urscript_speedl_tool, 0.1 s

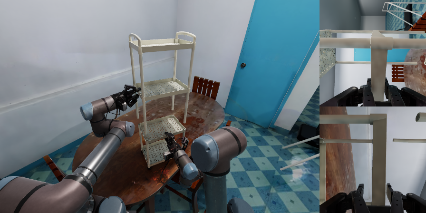R 40 706 727, -38 3 92, -1 -100 3, 51. L -120 378 752, 73 0 68, 0 100 0, 27. Camera 1005, -1 54 84, 100 1 0

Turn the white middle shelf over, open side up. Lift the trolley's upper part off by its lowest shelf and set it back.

speedl(in_tool([0.002, -0.001, -0.122, 0.00, 0.00, 0.00]), a=5) # right
rq_move(102) # right
speedl(in_tool([0.002, 0.073, 0.001, 0.03, 0.03, 0.00]), a=5) # left
rq_move(255) # left
